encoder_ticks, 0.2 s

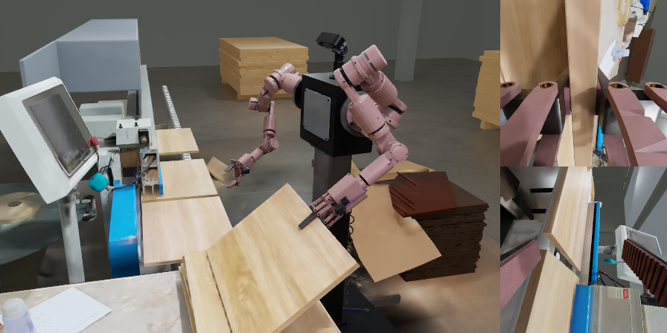R joints -117 46 47 -107 -121 37 57, 328 -307 101, 78 60 -18, 14 11 98, 80. L joints 146 -47 -31 -133 -112 -88 -101, 376 602 302, 79 -10 -61, 61 -7 79, 15. Camera 935 1679 923, -32 -88 -34, -94 34 0
717,2574,2585,825,673,2473,2694,80,3709,1516,1701,535,777,1044,898,15

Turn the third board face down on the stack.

717,2574,2585,825,673,2473,2694,81,3714,1589,1668,535,777,1041,975,0
